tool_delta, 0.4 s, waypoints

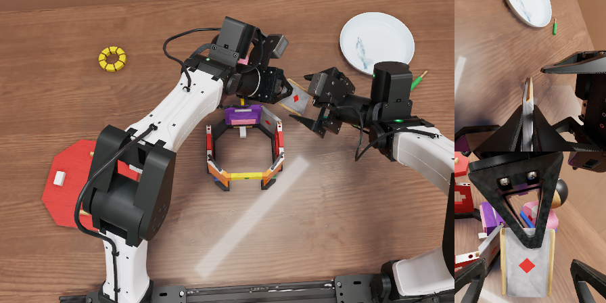R 144 722 369, -78 42 47, 37 -30 88, 84. L 111 717 384, 77 62 15, 61 -64 -46, 9. Camera 850, -2 94 33, 100 2 0

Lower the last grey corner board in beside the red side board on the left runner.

R496501469499499499501 L504508488502499502491
